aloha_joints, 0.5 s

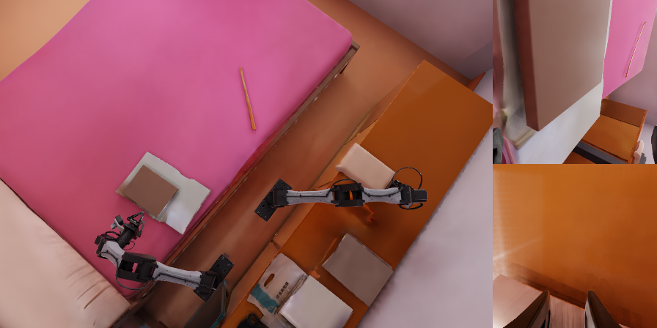R joints -141 158 145 -59 -18 38, -428 -640 360, -4 -42 -91, -8 91 -42, 26. L joints 20 156 117 -68 56 19, 461 250 319, 13 -84 -53, 10 -53 85, 98. Camera 56 -87 1728, 12 -15 -98, -79 -62 0
[0.356, 2.728, 2.041, -1.179, 0.980, 0.338, 1.00, -2.462, 2.764, 2.528, -1.023, -0.308, 0.655, 0.26]

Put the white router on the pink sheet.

[0.356, 2.728, 2.041, -1.179, 0.980, 0.338, 1.00, -2.395, 2.795, 2.532, -1.215, -0.361, 0.674, 0.26]
